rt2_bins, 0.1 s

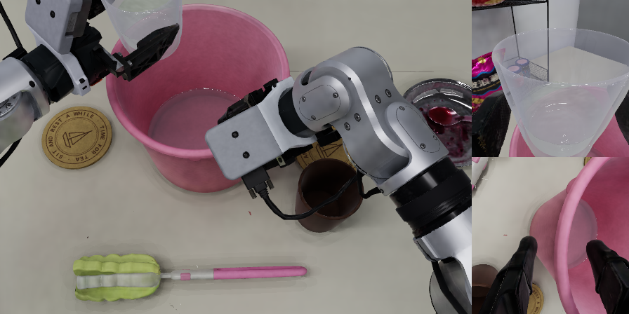R 343 -52 173, 10 53 -84, 76 50 41, 39. L 442 49 264, 74 -67 -9, -67 -74 1, 75. Camera 82 -59 693, 42 2 -91, 4 -100 0

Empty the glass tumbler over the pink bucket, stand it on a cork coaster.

0 128 128 128 128 128 128 148 128 128 128 130 126 128 149
